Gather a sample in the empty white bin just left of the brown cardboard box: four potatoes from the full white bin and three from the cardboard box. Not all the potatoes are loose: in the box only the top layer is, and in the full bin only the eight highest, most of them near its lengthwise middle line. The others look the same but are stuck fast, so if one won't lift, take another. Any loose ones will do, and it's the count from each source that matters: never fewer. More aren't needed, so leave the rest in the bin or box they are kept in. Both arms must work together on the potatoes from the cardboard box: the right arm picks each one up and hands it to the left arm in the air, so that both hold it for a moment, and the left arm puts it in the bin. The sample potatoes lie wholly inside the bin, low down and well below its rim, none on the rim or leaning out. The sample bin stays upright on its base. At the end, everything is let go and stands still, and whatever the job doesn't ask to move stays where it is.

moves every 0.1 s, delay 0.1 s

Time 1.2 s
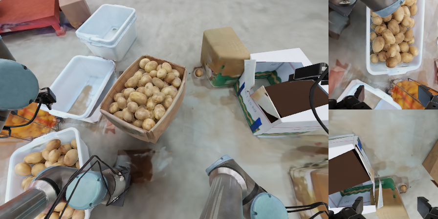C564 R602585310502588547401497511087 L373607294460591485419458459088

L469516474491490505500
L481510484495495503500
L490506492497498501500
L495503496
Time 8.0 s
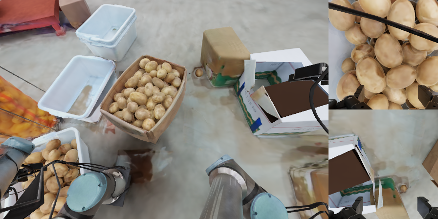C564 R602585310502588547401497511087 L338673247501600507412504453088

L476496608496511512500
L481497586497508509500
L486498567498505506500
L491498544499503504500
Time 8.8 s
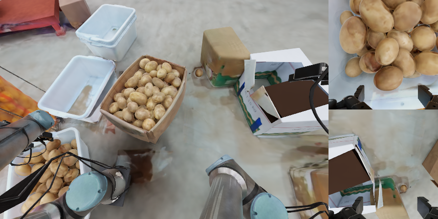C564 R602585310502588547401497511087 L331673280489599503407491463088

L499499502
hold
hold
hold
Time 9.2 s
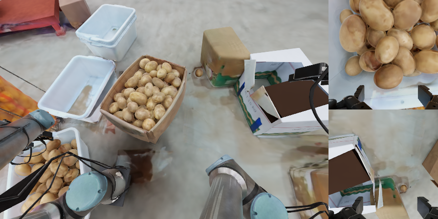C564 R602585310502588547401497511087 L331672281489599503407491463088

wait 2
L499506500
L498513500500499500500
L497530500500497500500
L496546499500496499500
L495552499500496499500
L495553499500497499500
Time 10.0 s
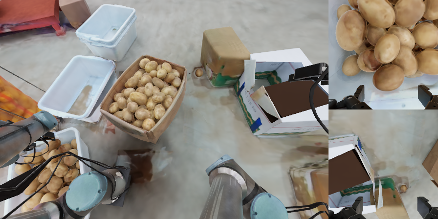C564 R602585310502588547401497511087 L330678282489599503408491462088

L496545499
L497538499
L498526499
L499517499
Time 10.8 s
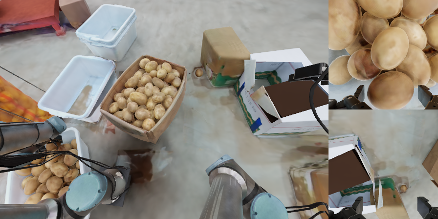C564 R602585310502588547401497511087 L328693282489599503409491460088

L501499500500500500460
L501498500
L500498500500500500460
L500498500500500500460
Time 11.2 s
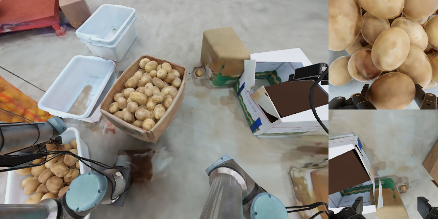C564 R602585310502588547401497511087 L329693281489599503409491460073

L500498500500500500460
L500498500500500500460
L499492500
L499487501
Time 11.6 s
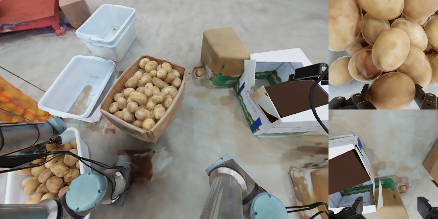C564 R602585310502588547401497511087 L329692281489599503409491460073

L499475501
L499464501
L499444503500499500490
L499427506
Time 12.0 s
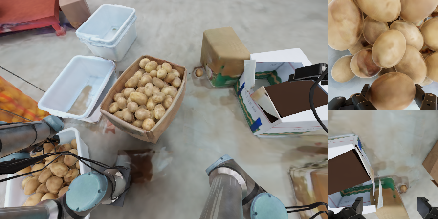C564 R602585310502588547401497511087 L329687281489599503409491460073

L498423526500495499490
L497424545500492499490
L495443571500488498490
L494461591500485497490
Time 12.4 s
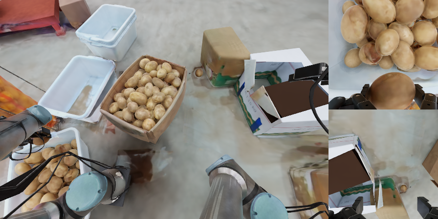C564 R602585310502588547401497511087 L328670287490599502410492457073

L493477606500482496490
L492489616500481496490
L492496621500480495490
L492499623500480495490
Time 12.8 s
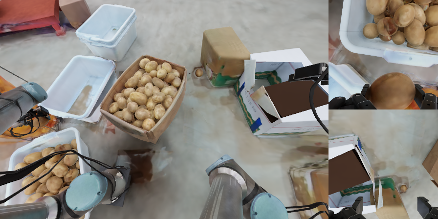C564 R602585310502588547401497511087 L326662310492600501417494445073

L492507623500480495490
L493514622500480495490
L494534612500481496490
L494553603500481496490
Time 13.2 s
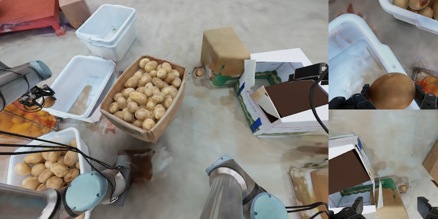C564 R602585310502588547401497511087 L324663339496600500427497432073

L496577580500483496490
L497596559500485496490
L499610538500490497490
L500618522500494498490
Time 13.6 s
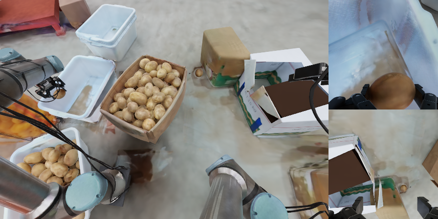C564 R602585310502588547401497511087 L323679360499600500438499422073

L501618511500497499490
L501616505
L502601501
L502586500
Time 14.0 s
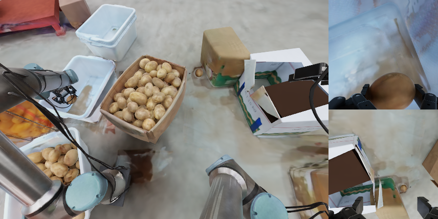C564 R602585310502588547401497511087 L323703364500600500441500420073

L502566499
L502551499
L501534499500500500515
L501522500500500500515
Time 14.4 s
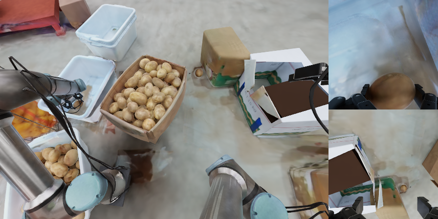C564 R602585310502588547401497511087 L323723364500600500441500419073

L500513501500500500515
L500508501500500500515
L500505501500500500514
L500504500
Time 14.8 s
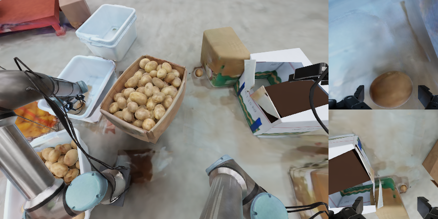C564 R602585310502588547401497511087 L323727364500600500441500419088

L501503500
hold
hold
hold
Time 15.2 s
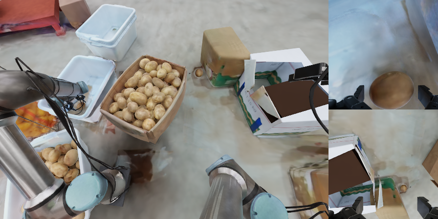C564 R602585310502588547401497511087 L323727364500600500441500419088

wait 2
L500493499
L500486500
L499467500
L499450500
L499427500
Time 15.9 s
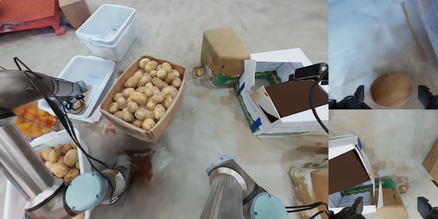C564 R602585310502588547401497511087 L323725364501600499441500419088

L499408500
L499393500501499500500
L499384499501498500500
L500381490503495500500
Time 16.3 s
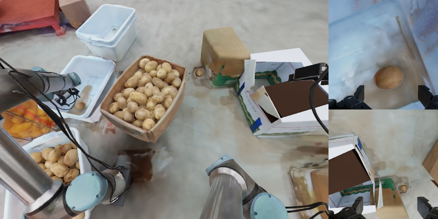C564 R602585310502588547401497511087 L323705364501600499441500419088

L502382480504493500500
L506395457505491500500
L509408437505489500500
L512433415506488500500
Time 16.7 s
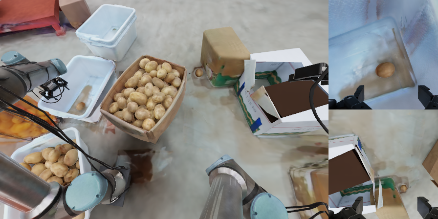C564 R602585310502588547401497511087 L323678360500600502445502417088

L514453400506487500500
L516472389506486500500
L516484384507486500500
L517492381507486500500
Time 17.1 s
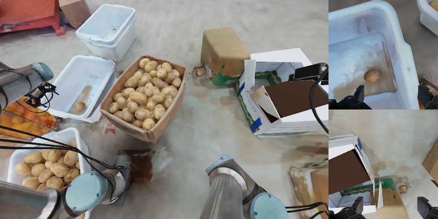C564 R602585310502588547401497511087 L326665337500600507454506411088

L517496379507486500500
L518502379507486500500
L518506379507486500500
L518513380507486500500
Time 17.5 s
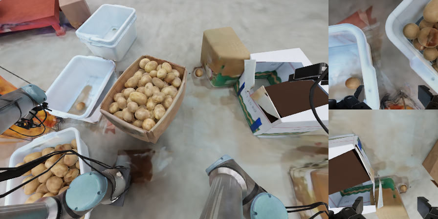C564 R602585310502588547401497511087 L330663308499599512465511407088

L518519381506487500500
L517524391505489500500
L516527401504491500500
L513524423503494500500
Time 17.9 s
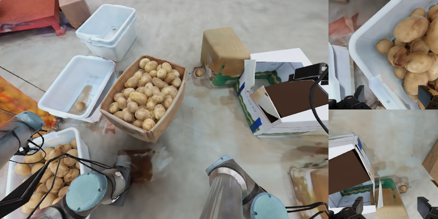C564 R602585310502588547401497511087 L334668280498599517475516404088

L510520442502496500500
L506513463
L504507478
L502503489
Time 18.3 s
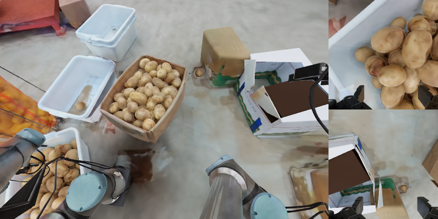C564 R602585310502588547401497511087 L336673264497598519479518404088

L501501495
L500500498
hold
hold
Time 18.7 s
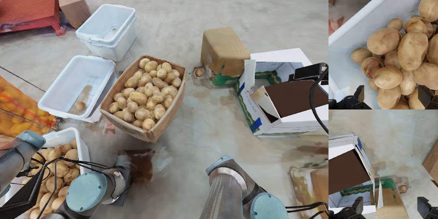C564 R602585310502588547401497511087 L337673262497598519479518404088

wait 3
L499506502500498498500
L498512504499497497500
L497529507497493492500
L496544510496490488500
L498550511496491489500
L500551510497493492500
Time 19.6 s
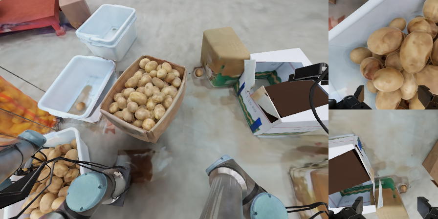C564 R602585310502588547401497511087 L336679264501598517485517403088

L501545508498496495500
L501538507499498498500
L502527504
L502517503
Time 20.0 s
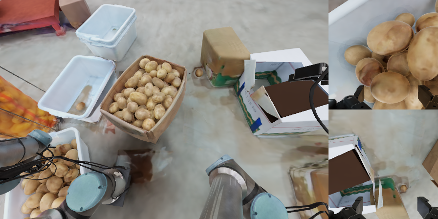C564 R602585310502588547401497511087 L336690266506599516490516402088

L501509501
L501505501
L501502500500500500460
L501501500500500500460
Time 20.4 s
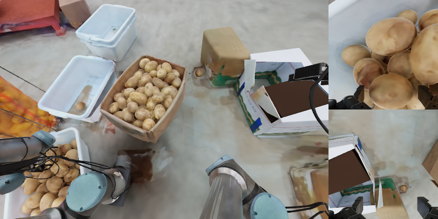C564 R602585310502588547401497511087 L336693266506599516490516402088

L500500500500500500460
hold
L500500500500500499460
L500500500500500499460
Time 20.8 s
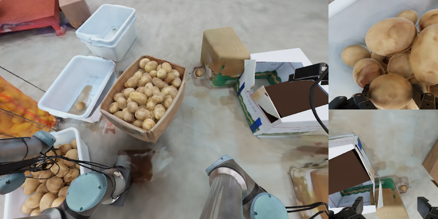C564 R602585310502588547401497511087 L336693266505599516490516402071

L500500500500500499460
L500500500500500500460
L500494500
L500487500
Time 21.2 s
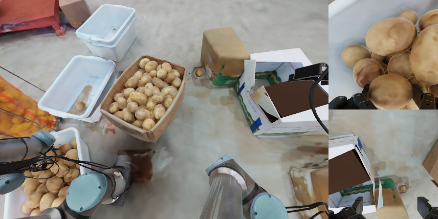C564 R602585310502588547401497511087 L336693266506599515490516402071

L500475500
L499463500
L499443502
L500426504499499500490
